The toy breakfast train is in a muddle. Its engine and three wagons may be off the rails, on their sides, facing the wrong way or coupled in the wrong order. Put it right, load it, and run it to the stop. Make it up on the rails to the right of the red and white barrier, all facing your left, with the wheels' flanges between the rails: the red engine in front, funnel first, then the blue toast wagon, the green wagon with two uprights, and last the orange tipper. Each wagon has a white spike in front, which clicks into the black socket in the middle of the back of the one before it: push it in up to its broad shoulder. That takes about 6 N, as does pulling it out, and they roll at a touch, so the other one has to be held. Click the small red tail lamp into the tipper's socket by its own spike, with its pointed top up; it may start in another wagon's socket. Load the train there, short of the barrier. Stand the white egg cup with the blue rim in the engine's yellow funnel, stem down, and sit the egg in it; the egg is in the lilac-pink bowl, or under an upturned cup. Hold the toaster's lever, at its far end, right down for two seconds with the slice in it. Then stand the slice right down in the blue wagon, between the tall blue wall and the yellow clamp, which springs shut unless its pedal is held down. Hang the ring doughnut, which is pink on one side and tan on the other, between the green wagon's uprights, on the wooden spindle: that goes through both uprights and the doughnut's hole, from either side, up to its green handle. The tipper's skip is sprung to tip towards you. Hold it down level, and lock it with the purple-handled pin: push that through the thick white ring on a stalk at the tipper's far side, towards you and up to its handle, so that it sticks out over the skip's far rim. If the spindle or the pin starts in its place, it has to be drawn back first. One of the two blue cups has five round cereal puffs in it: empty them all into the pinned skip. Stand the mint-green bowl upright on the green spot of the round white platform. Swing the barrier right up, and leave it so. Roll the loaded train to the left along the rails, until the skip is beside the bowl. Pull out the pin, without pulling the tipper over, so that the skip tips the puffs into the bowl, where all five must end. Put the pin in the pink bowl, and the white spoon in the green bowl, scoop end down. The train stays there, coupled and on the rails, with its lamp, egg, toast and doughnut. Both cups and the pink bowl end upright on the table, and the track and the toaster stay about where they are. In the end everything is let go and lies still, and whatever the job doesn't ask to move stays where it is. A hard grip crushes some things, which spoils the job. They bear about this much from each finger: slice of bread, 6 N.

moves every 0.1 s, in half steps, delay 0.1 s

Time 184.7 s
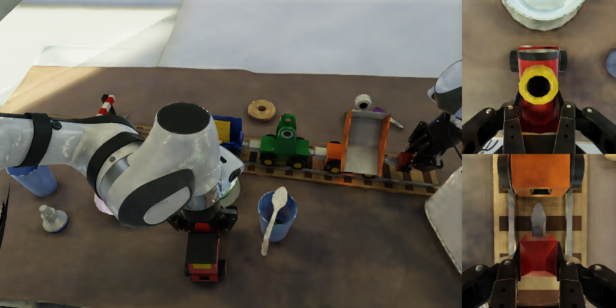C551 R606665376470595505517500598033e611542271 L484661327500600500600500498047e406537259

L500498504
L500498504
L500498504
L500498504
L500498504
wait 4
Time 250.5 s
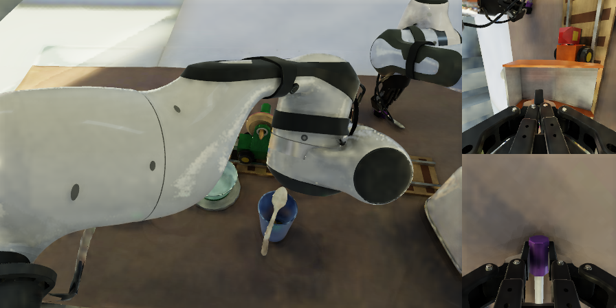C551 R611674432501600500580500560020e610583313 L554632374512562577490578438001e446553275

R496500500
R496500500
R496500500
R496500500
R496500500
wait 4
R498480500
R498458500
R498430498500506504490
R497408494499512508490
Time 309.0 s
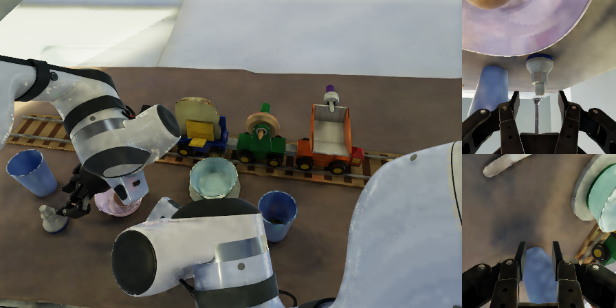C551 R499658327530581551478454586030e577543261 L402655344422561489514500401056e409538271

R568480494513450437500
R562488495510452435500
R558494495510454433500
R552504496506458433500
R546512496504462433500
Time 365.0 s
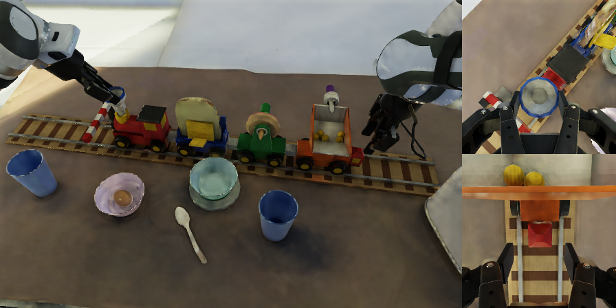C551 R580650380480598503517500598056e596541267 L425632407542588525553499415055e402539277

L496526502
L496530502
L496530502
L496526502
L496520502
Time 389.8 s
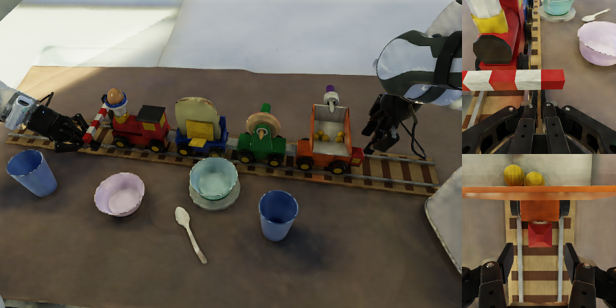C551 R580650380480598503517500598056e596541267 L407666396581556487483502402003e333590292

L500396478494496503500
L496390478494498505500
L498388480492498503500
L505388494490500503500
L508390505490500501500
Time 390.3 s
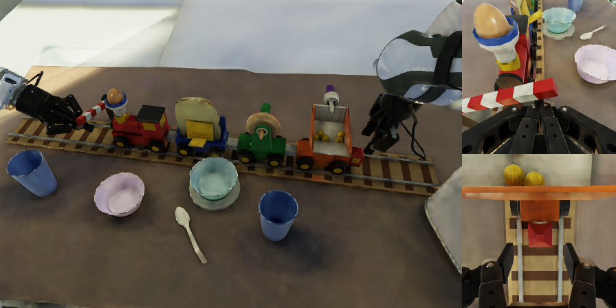C551 R580650380480598503517500598056e596541267 L407649397581558489484504401001e333585288

L512394525490500501500
L517396539490500499500
L523404554490502499500
L528410564490502499500
L530418574492502499500
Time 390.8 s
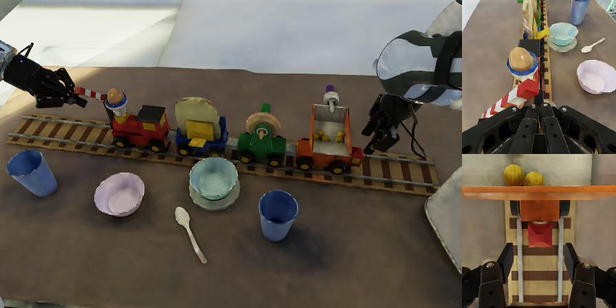C551 R580650380480598503517500598056e596541267 L407633404580559490485503401001e337582292

L528428574492502497500
L523446556492502497500
L520458550492502495500
L518462545492502495500
L515466535491502493500
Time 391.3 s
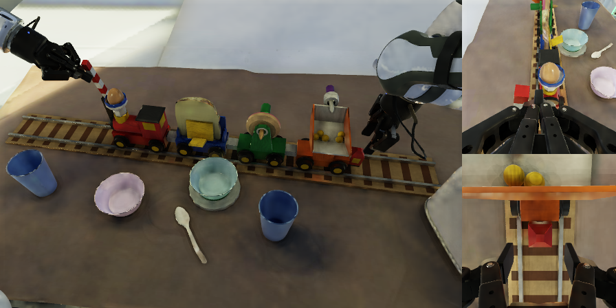C551 R580650380480598503517500598056e596541267 L410625416579560489484503401001e344582304

L517468533493502493500
L519470529493502493500
L518472527493500493500
L516474519493500493500
L515474515494502495500
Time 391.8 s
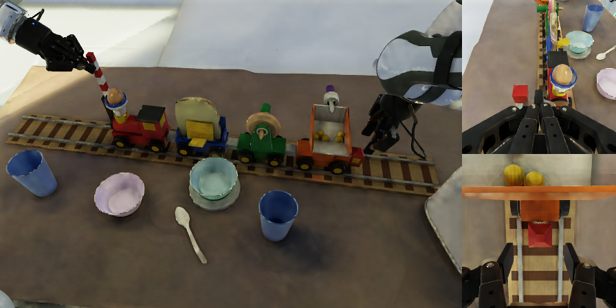C551 R580650380480598503517500598056e596541267 L411623423580559489485502401001e349585310

L515474513494502495500
L515474517496502496500
L516474519
L515474515
L513476509
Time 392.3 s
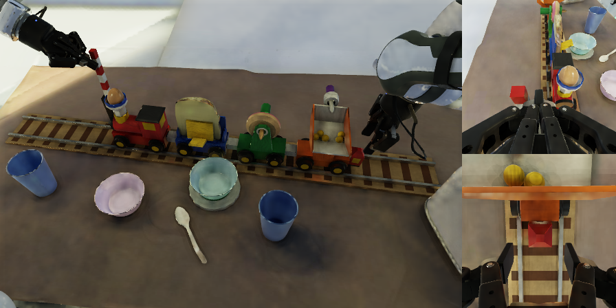C551 R580650380480598503517500598056e596541267 L411623426580558489485502401001e351587314

L510476503
L510476501
L510476501
L510476501
L510476501
L510476501
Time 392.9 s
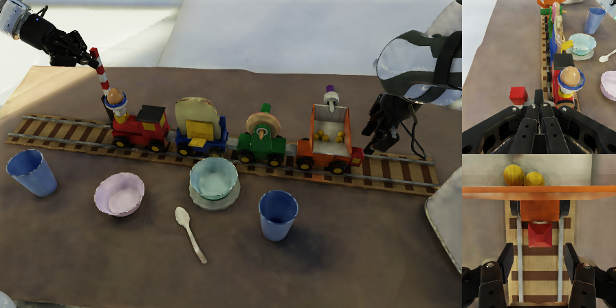C551 R580650380480598503517500598056e596541267 L412623426581558488484501401001e352587315

L510478501
L510482501
L506488501
L504490502
L504494502
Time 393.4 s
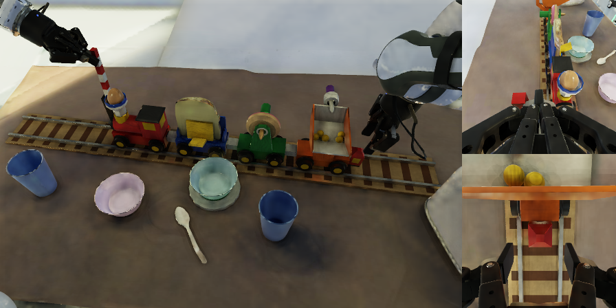C551 R580650380480598503517500598056e596541267 L413621426580558486484499401001e353587316

L502494502
L502494502
L502494502
L502494502
L502494502
L502494502
L497492484
L491490467
L469478465
L447472464
L453470448491492507500
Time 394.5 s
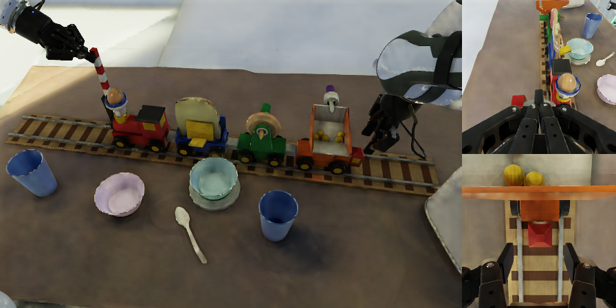C551 R580650380480598503517500598056e596541267 L411617426581557488484501401001e352586314

L470470428483484514500
L517482394472472523500
L555500365467464531500
L592524352459452538500
L611550346453446542500
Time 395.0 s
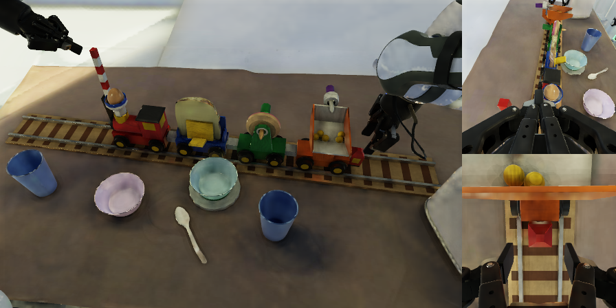C551 R580650380480598503517500598056e596541267 L412606417581558494500490401001e347577302

L625570369452440544500
L632584396452436546500
L633590434453432542500
L631590463457432540500
L624592493461430537500
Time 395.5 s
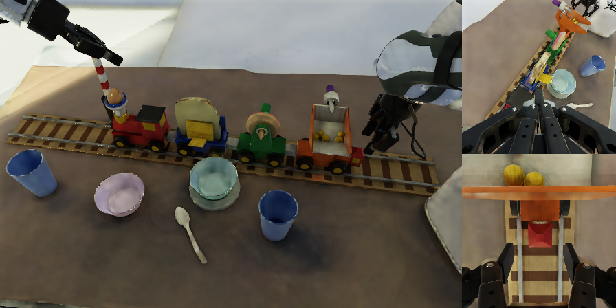C551 R580650380480598503517500598056e596541267 L442603399570571504537468413001e358554283

L618590514463428535500
L606592539467428533500
L562582539476444528500
L541570551482450526500
L512554547486458519500
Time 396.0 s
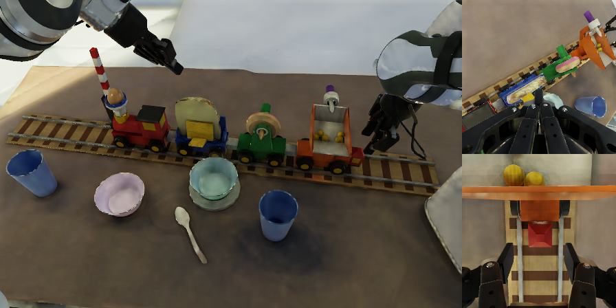C551 R580650380480598503517500598056e596541267 L472609401556582512570461441001e385543285

L521554562485452515500
L537562575483446517500
L545564578483446515500
L555564576485450511500
L540562571487460507500
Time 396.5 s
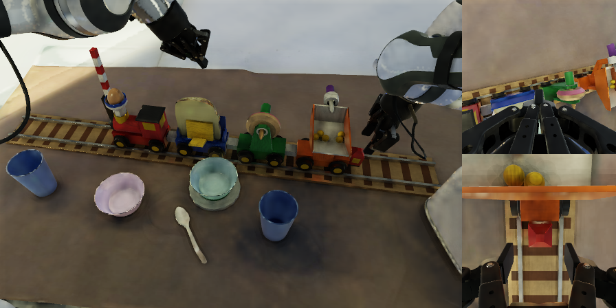C551 R580650380480598503517500598056e596541267 L485612410542588521588465470001e397545293

L520558569490466505500e502556590
L493548555494478505500e492542565
L474538542496488504500
L462532529496494504500
L460526522499496506500
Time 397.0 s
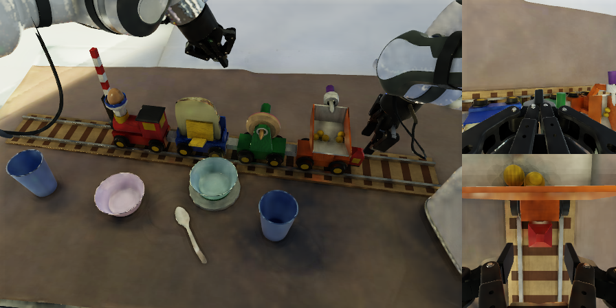C551 R580650380480598503517500598056e596541267 L495617417540589523592463486001e400552305

L461524513499496508500
L461524511499496510500
L461526509499498510500
L461526509499498510500
L461528509499498510500
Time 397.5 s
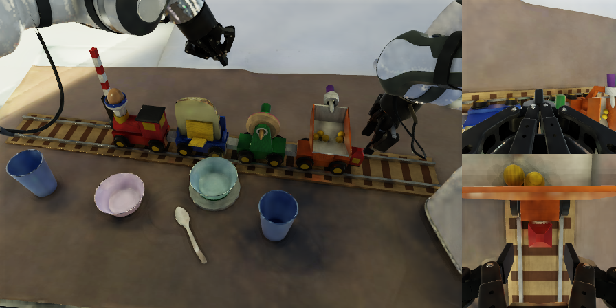C551 R580650380480598503517500598056e596541267 L495617418540589523592462486001e399553306

L461528509499498510500
L461528509499498510500
L461528509499498510500
L461528509499498510500
L463524511499498508500
L471518509
L482512506
L488506503
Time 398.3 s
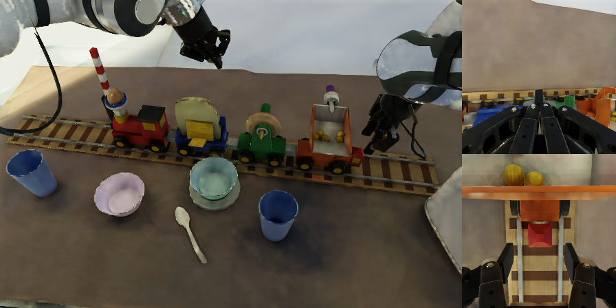C551 R580650380480598503517500598056e596541267 L491619419537590523593465487001e399553307

L492504501
L492504501
L492504501
L492504501
L492504501
L492502501
L492502501
L494502501
L496502498
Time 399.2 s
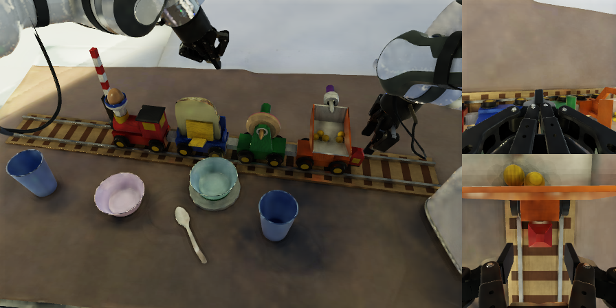C551 R580650380480598503517500598056e596541267 L490620420536590523593466487001e399553307

hold
hold
R496516500 L498502498500500500540
R492532501 L496502498500500500540
R488546503 L498502498500500500540
R487556507 L498502498500500500530e481508510
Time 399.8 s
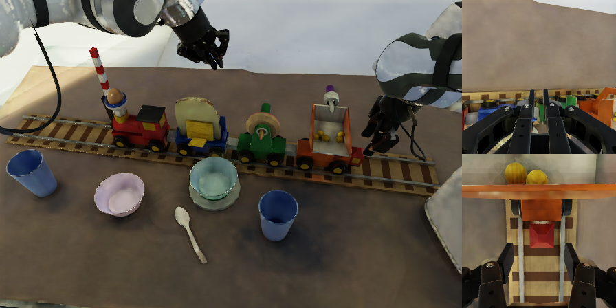C551 R580651379480598503517501598056e596541267 L490620420536590523593466487020e398553307

R485550511 L498502498500500500517e477510512
R485550515 L502500496500500498505
R485546517 L504500496
R485542517 L504500496
R487536517 L505500494e481512512
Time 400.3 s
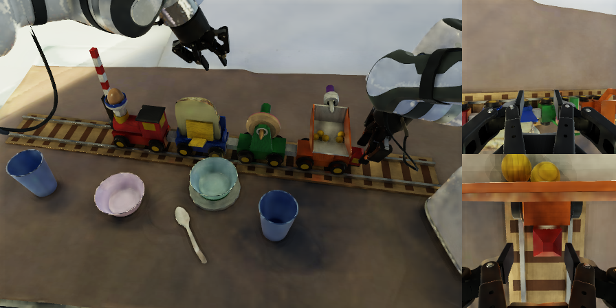C551 R579658379481598503518501598056e594541269 L489620420535591524594467488044e396554308

R489534517 L507498493e479512514
R489532517 L509500493
R489534517 L507500493
R489534517 L507502493
R491530517 L507500493
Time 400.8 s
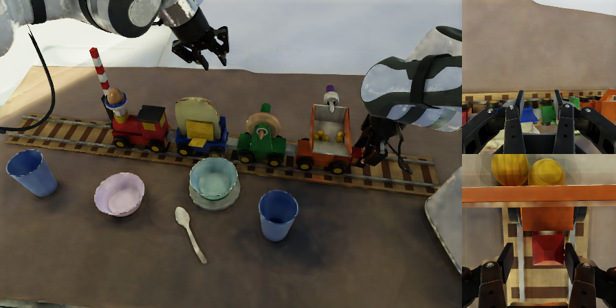C551 R578661379481598503518501598056e593542270 L489620420535591524594467488044e394555309

R493524517 L507498493e489508509
R493520517 L507498493
R493516517 L509498493
R497514516 L507500493
R499510514 L507500493
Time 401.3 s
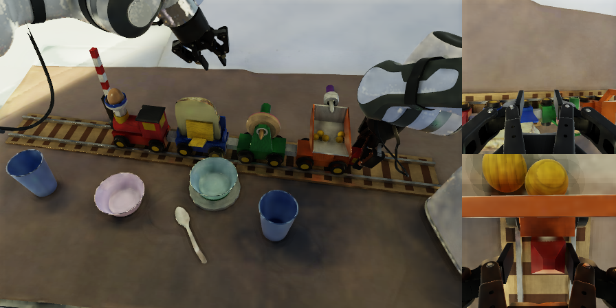C551 R577663379480598503518500598056e592543272 L489620420535591524594467488044e394556310

R501504512 L507500493
R499500510 L509498493
R497498508 L509498493
R499498506 L507500493
R498498504 L506500495
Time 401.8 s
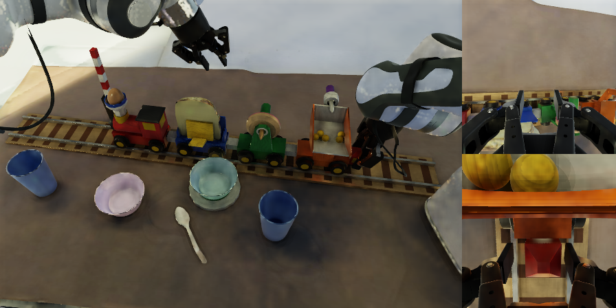C551 R577664380480598503517500598056e591544273 L489620420535590524593467488044e393556310

L504500496
L504500496
L506500495
L506500495
L506500495
L506500495
L506500495
L504500496
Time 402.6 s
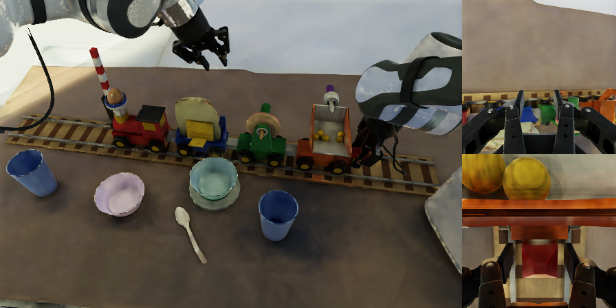C551 R577664381480598504517500598056e591544274 L489620420536590524593466488044e393556310

hold
hold
hold
R500500498500500500460
R500500500500500500460
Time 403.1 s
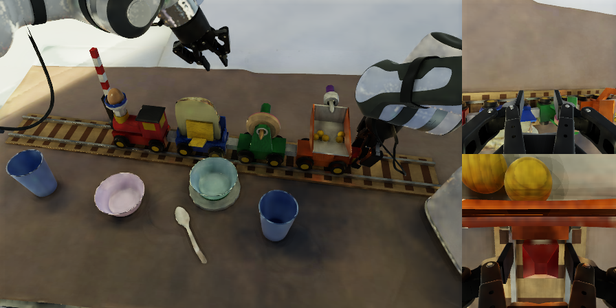C551 R577664381480598503517500598055e591544274 L490620420536590523593466487044e393557310

R500500500500500500460
R500500500500500500461
R500500500500500500467
R500500500500500500467
R500500500500500500467
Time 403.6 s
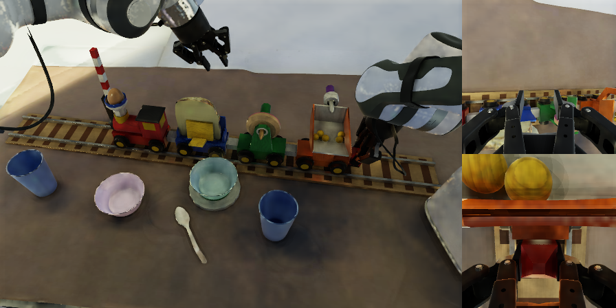C551 R576664381480598503517500598033e591544274 L490620420536590523593466487044e393557310

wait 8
R490502505
R481502508
R463502511
R449504516
R433504518
R425504518
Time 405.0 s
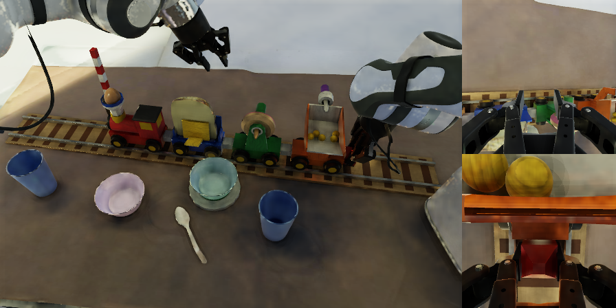C551 R572664382479598503516500599033e590545274 L490620420536590523593466487044e393557310

R419504519
R419504519
R421504517
R423504517
R425504516
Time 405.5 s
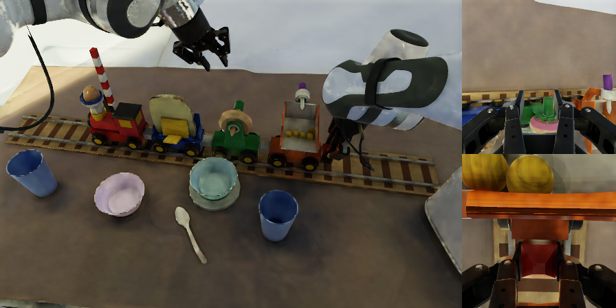C551 R558664384479598503515500599033e586547277 L490620420536590523593466487044e393557310

R425504516
R425504516
R423504517
R423504517
R423504517
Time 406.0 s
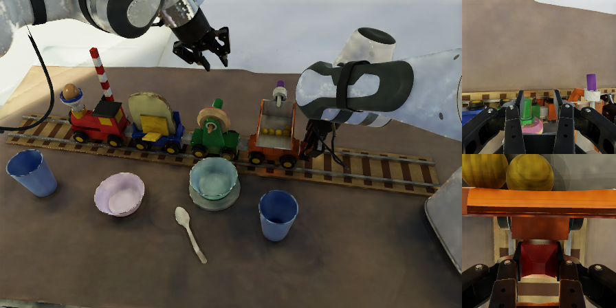C551 R544664387478598503515500599033e581550279 L490620420536590523593466487044e393557310

R423504517
R425504516
R425504518
R425504518
R427504516
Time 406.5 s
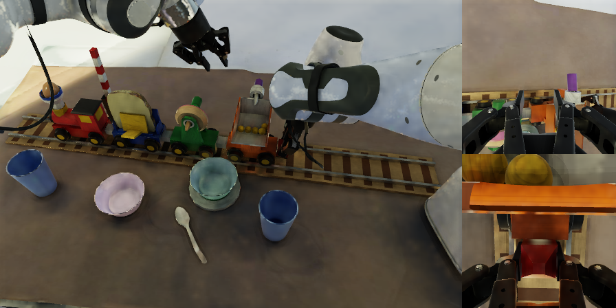C551 R530664389478597503515501599033e576553282 L490620420536590523593466487044e393557310

R433506516502504496490
R451506512502504496490
R459506512501504494490
R467504509499504494490
R473504508499504494490
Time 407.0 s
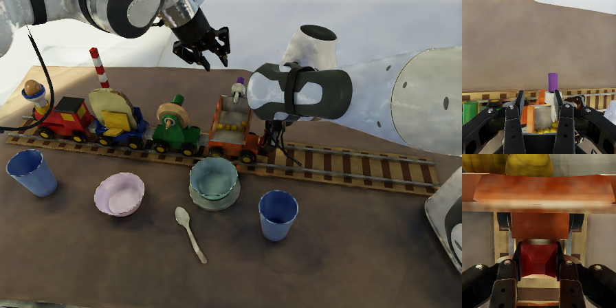C551 R519664391477597503515501599033e572557284 L490620420536590523593466487044e393557310

R478504506501504494490
R482504506501504494490
R482504506501504494490
R482504506501504494490
R480504506501504494490
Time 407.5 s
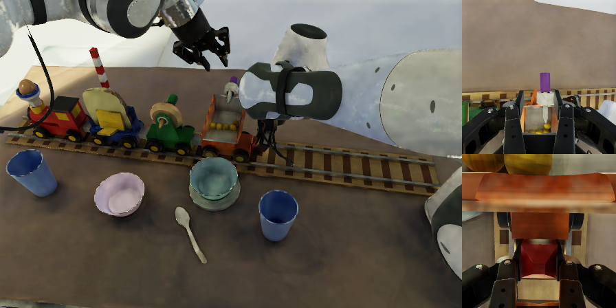C551 R515664392477597502516501599033e570558285 L490620420536590523593466487044e393557310

R478504504501504494490
R484504503501504494490
R490504503501504494490
R496504502501504492490
R500504502501504492490
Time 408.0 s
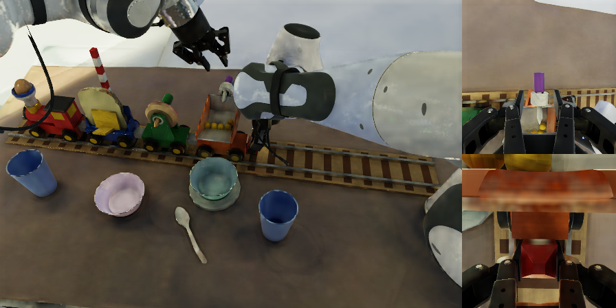C551 R512664392477597502516501599033e569560286 L490620420536590523593466487044e393557310

R500504500501504492490
R502504500501504492490
R502504500501504492490
R502504500501504492490
R502504500501504492490
R502504502501502494490
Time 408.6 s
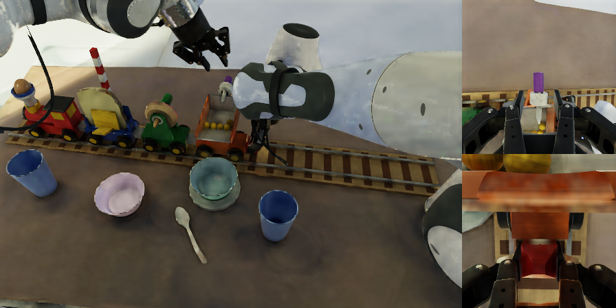C551 R511664392477597502516501599033e569560286 L490620420536590523593466487044e393557310

R502504502
R502504502
R504504502
R506504501
R506504501
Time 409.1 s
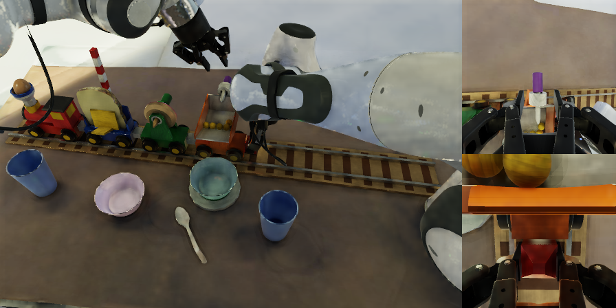C551 R511664392478598503517501599033e569560286 L490620420536590523593466487044e393557310

R506504499
R506504499
R506504499
R506504499
R506504499 L506516505
R506504499 L513534509
R504504500 L519550514
R504504502 L524560518
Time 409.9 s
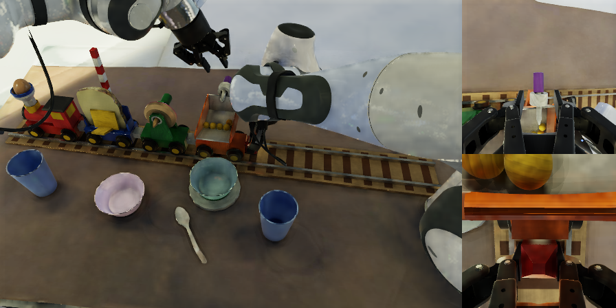C551 R511664392479598503517501599033e568560286 L490622420536590524593467487044e393557311

R504504502 L528554520e500542544
R504504500 L528550520e498546546
R504504502 L528542520
R504504502 L528534518495500494500
R504504500 L526524518
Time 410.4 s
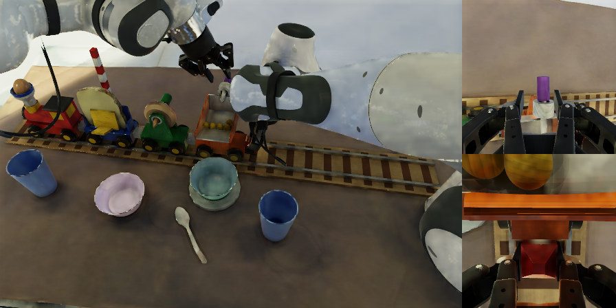C551 R511664392479598503517501599033e568560286 L491631421534591524594468487044e392561315

R504504500 L524518518
R504504500 L524516520e501538534
R504504500 L522518520e499540534
R504504500 L524522520
R504504500 L521520516
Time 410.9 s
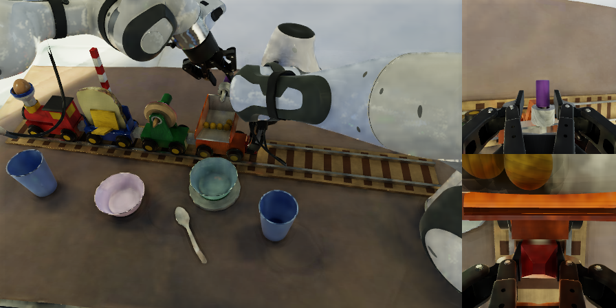C551 R511664392479598503517500599033e568560286 L493634422534591525594468487044e392564317

R504504500 L517516515
R504504500 L517508513
R504504500 L517504511
R504504500 L517502511
R504504500 L515502511
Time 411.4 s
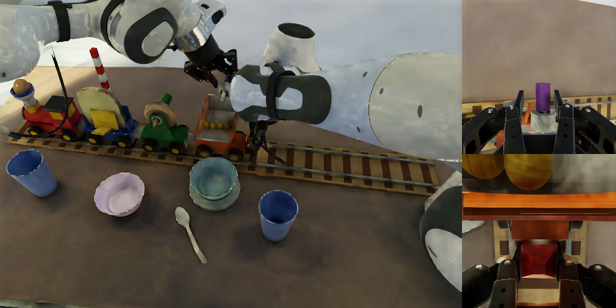C551 R511664392479598503517500599033e568560286 L494635423536590524593467487044e391566319

R504504500 L515504511
R504504500 L513504511
R504504500 L513506509
R504504500 L513506509
R504504500 L513506509
R504504500 L513506509
R504504500 L513506509
R504504500 L513506509
R504504500 L509506507
R504504500 L505504506
R504504500 L498502504
R504504500 L496500502
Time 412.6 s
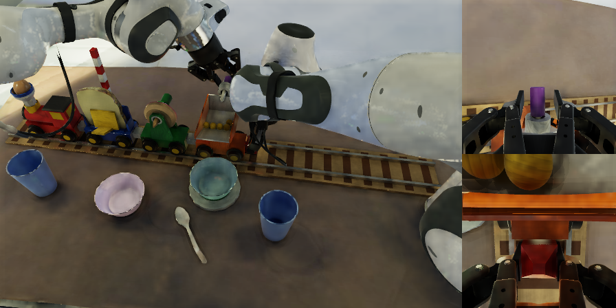C551 R511664392479598503517500599033e568560286 L496636424537590523593465488044e392568321

R504504500 L496498500
R504504500
R504504500 L498500500500500502460
R504504500 L498500500500500502460
R504504500 L498500500500500502460
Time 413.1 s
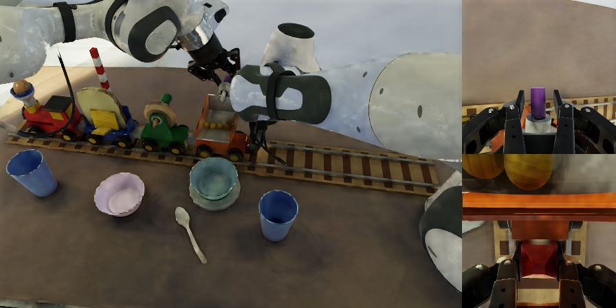C551 R511664392479598503517500599033e568560286 L496636424537590523593465488035e392568321

R504504500 L498500500500500502473
R504504500 L498500500500500502481
R504504500 L498500500500500502481
R504504500 L498500500500500502481
R504504500
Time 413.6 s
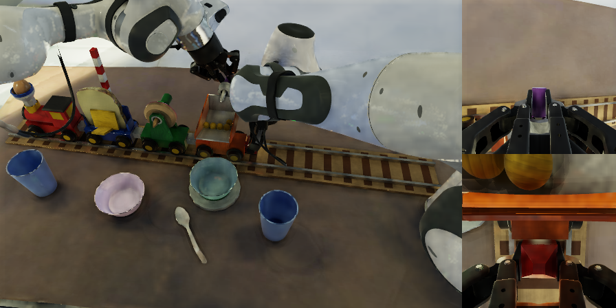C551 R511664392479598503517500599033e568560286 L496636424537590523593465488020e392568321

R504504500
R504504500
R504504500
R504504500
R504504500
R504504500
R504504500
R504504500
R504504500
R504504500
R504504500
R504504500 L499498506508500499490
R504504500 L501496512514500499490
R504504500 L501494512514500497490
R504504500 L501496510510500497490
